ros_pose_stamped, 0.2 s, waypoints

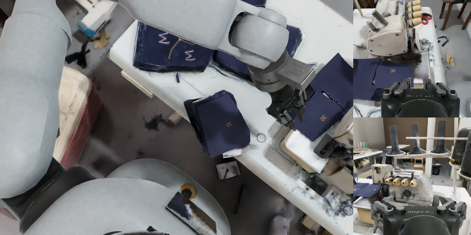R 296 -353 207, 94 22 -27, 22 -97 -1, 102. L 391 -81 163, 0 -60 -80, -100 1 -1, 28. Camera 100 35 1043, 14 12 -98, 63 -78 0
right_pose: {position: {x: 0.2963, y: -0.3528, z: 0.2070}, orientation: {x: -0.792, y: -0.085, z: -0.601, w: 0.073}}
right_gripper: {position: 0.1018}
left_pose: {position: {x: 0.3910, y: -0.0815, z: 0.1630}, orientation: {x: 0.667, y: -0.676, z: 0.225, w: 0.219}}
left_gripper: {position: 0.0275}

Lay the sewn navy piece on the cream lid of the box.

left_pose: {position: {x: 0.3951, y: -0.0972, z: 0.1414}, orientation: {x: 0.669, y: -0.677, z: 0.215, w: 0.219}}
left_gripper: {position: 0.0256}
